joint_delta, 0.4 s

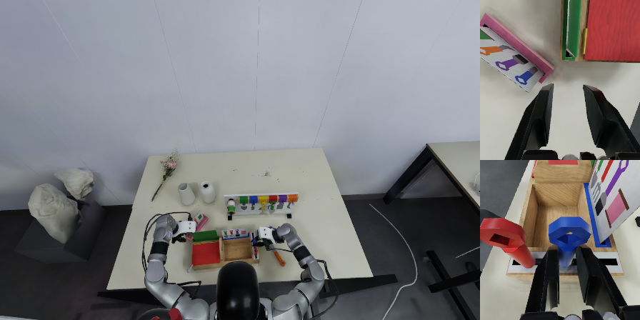R joints -56 -54 39 15 36 8 72, 286 -64 89, -6 86 -51, 100 7 0, 13. L joints -96 74 -81 34 -24 4 -85, 319 249 115, 3 -23 -97, -100 -7 -1, 30. Camera -54 -19 1076, 65 0 -76, -4 -100 -3

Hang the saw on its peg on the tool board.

R490484494475514530500487 L500500500500500500500501
